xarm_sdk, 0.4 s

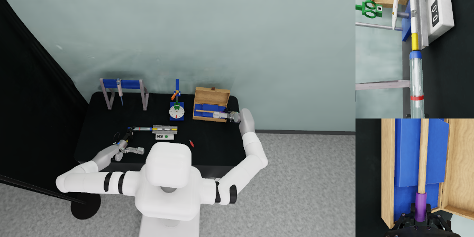R 643 -340 62, 59 25 -77, 79 0 61, 18. L 452 314 53, 92 -27 -29, -31 -1 -95, 24. Camera -157 -39 1333, 49 3 -87, 8 -100 1
right.set_servo_cartesian([643.5, -339.7, 61.7, 141.4, -11.8, 98.9])
right.set_gripper_position(222)
left.set_servo_cartesian([452.1, 313.6, 52.9, -107.2, -5.3, -105.0])
left.set_gripper_position(291)

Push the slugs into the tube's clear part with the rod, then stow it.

right.set_servo_cartesian([641.7, -341.8, 103.0, 140.9, -11.8, 98.9])
right.set_gripper_position(81)
left.set_servo_cartesian([452.1, 313.6, 52.8, -107.2, -5.2, -105.0])
left.set_gripper_position(61)
